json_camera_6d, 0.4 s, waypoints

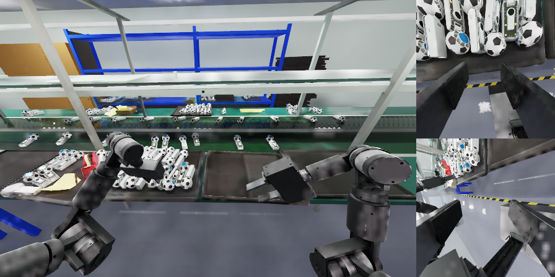R 172 195 484, -73 50 47, 66 68 31, 65. L -262 201 651, 7 65 76, 99 7 -15, 42. Base. Camera 637, -2 -87 -49
{"right": {"position": [0.172, 0.195, 0.484], "rotation": [0.164, -0.539, 0.826, 0.664, 0.679, 0.311], "gripper": 0.065}, "left": {"position": [-0.262, 0.201, 0.651], "rotation": [0.145, -0.761, 0.632, 0.987, 0.065, -0.148], "gripper": 0.042}, "base": [0.000, 0.000, 0.000]}

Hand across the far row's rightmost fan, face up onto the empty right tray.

{"right": {"position": [0.172, 0.194, 0.484], "rotation": [0.163, -0.539, 0.826, 0.664, 0.679, 0.312], "gripper": 0.065}, "left": {"position": [-0.262, 0.201, 0.651], "rotation": [0.146, -0.768, 0.623, 0.986, 0.065, -0.150], "gripper": 0.043}, "base": [0.020, -0.006, 0.000]}
